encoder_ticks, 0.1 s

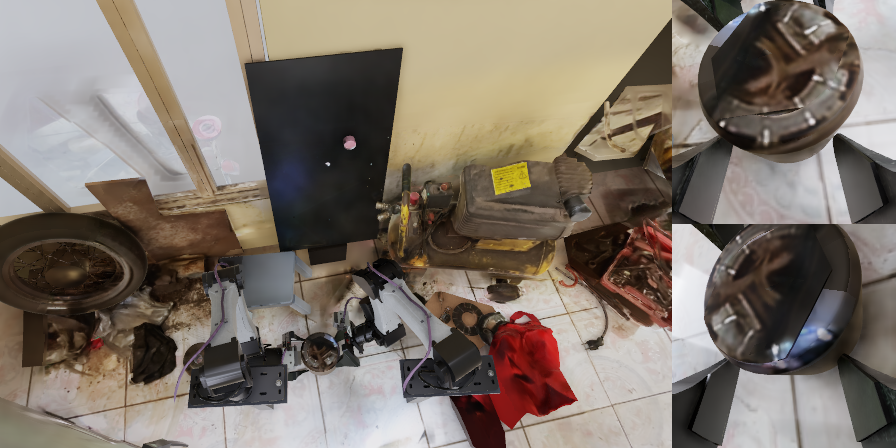R joints 28 205 81 65 -61 -30, 136 5 64, -20 89 -41, 92 2 -40, 87. L joints 12 209 77 24 69 118, 128 109 64, 9 -93 -34, -99 -5 -15, 87. Camera -112 34 1413, 46 -3 -89, -4 -100 1
2372,4380,2966,2789,1353,1711,87,2186,4421,2921,2324,2834,3390,87

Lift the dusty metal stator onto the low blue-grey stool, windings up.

2375,4383,2956,2810,1368,1725,87,2188,4419,2926,2310,2821,3407,87
